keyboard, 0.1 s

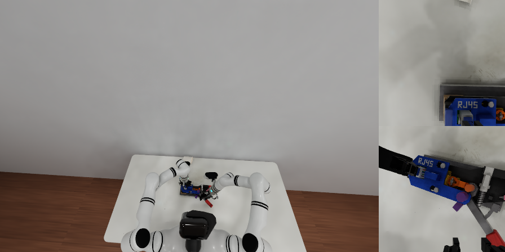R 103 1201 337, -37 93 -8, 91 38 18, 36. L -32 1209 432, -2 100 -9, 99 1 -10, 11. Camera 1338, 0 75 66, 100 0 0

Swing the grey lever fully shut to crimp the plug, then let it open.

R> d7 f3 s4 i2 q3 l2 L> x11
